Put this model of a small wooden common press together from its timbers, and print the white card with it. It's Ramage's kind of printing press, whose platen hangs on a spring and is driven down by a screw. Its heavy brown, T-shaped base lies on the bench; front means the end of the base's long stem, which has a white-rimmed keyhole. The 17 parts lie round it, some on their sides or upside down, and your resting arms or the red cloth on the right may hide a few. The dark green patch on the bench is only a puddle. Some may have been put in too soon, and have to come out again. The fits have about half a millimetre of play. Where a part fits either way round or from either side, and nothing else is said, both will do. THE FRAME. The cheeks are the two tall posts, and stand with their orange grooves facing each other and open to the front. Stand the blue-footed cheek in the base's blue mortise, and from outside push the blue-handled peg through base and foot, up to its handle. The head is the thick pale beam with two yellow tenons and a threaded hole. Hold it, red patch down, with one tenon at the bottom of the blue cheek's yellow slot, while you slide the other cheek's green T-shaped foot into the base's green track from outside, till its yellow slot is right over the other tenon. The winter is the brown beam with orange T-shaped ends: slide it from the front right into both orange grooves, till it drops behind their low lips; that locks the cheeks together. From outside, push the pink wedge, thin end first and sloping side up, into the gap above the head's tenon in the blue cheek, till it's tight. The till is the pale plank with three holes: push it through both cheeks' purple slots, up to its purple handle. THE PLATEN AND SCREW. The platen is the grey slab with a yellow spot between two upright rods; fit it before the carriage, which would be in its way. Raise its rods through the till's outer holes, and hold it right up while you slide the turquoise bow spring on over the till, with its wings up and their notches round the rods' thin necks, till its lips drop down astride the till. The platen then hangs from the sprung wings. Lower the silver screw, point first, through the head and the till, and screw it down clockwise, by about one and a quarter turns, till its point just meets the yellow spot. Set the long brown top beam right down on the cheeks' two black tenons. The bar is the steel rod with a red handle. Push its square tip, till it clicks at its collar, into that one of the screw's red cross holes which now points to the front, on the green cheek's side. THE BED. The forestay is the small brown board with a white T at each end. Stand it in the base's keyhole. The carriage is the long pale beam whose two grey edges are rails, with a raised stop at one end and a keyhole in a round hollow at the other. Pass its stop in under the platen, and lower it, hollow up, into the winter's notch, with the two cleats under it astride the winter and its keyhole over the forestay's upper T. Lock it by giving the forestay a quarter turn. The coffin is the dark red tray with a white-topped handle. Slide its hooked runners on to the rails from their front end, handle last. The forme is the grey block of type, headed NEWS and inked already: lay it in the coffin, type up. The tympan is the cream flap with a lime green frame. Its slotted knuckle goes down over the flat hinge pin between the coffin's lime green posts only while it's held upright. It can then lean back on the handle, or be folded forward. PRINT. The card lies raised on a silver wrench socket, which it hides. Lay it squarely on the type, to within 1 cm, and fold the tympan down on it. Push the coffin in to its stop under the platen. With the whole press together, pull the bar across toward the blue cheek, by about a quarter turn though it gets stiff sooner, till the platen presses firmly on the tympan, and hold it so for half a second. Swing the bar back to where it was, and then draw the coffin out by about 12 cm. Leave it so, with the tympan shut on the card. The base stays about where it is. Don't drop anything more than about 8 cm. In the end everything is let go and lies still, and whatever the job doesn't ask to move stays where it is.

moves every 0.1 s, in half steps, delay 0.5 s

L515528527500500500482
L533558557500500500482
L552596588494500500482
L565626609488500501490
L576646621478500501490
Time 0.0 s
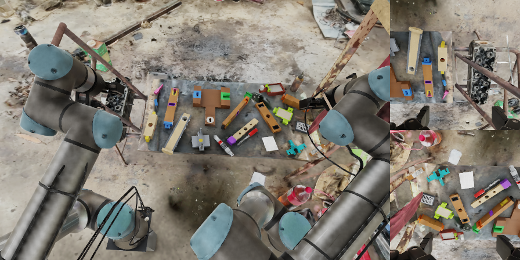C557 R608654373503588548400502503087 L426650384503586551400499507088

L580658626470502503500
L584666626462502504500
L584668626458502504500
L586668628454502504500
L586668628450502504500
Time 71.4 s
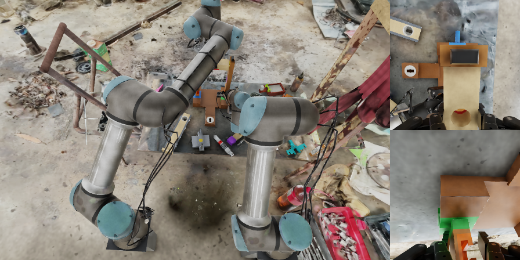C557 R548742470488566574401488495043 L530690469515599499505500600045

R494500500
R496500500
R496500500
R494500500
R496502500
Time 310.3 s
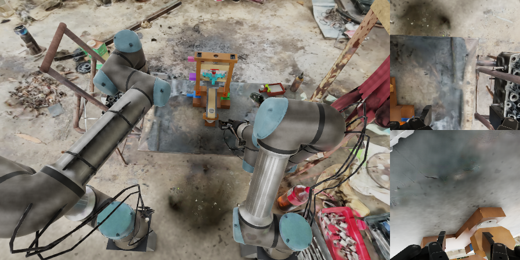C557 R545741420463563569407480469044 L453682410501598520400501503082

R639444658466408419500
R645444659466408417500
R650446661464408418500
R649452659464408418500
R651458657464408418500
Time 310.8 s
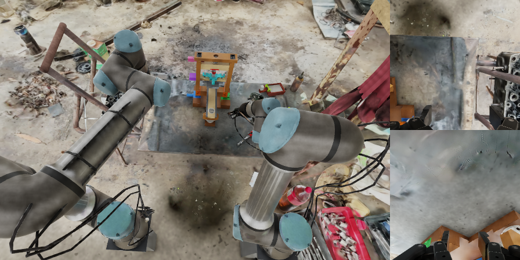C557 R559736437468584545423505437044 L453682410501598520400501503082

R645474650466410419500
R639488640466412421500
R619514615471422429500
R600536591473430437500
R567536561480452457500
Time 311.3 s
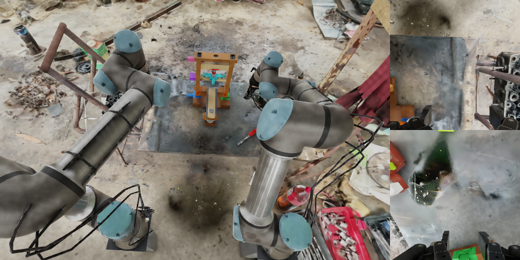C557 R581729462494598519466515407044 L453682410501598520400501503082

R542528536487468473500
R521516519493482484500
R510508510496492492500
R504504504
hold
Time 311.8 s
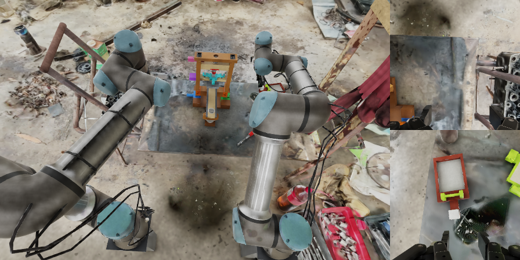C557 R600730480526596507511505401044 L453682410501598520400501503082

hold
hold
hold
hold
R506522500
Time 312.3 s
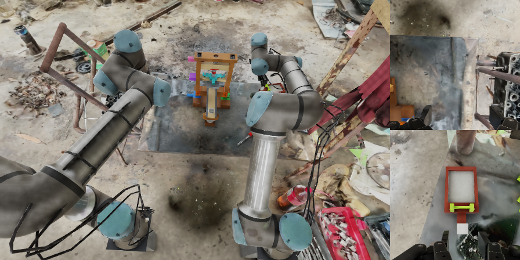C557 R603732482532595506519500402044 L453682410501598520400501503082

R514544501
R520562503
R524572505
R522566503
R520558503
R516544501
R512532501
R508520500
